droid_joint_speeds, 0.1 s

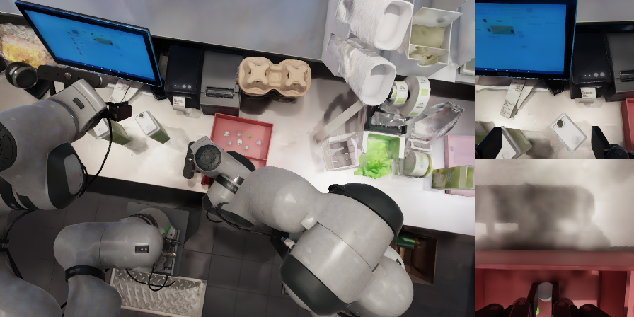R joints 46 21 10 -140 -12 160 -22, 251 100 19, 0 0 -100, 100 -3 0, 17. L joints 8 -63 3 -162 -1 126 11, 348 366 395, 46 2 -89, 0 -100 -3, 89. Camera 183 15 1104, 11 2 -99, 16 -99 0

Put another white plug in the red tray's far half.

[-0.16, -0.38, 0.19, -0.09, 0.18, -0.29, -0.26, 1.00, 0.00, 0.00, 0.00, 0.00, 0.00, 0.00, 0.00, 0.00]
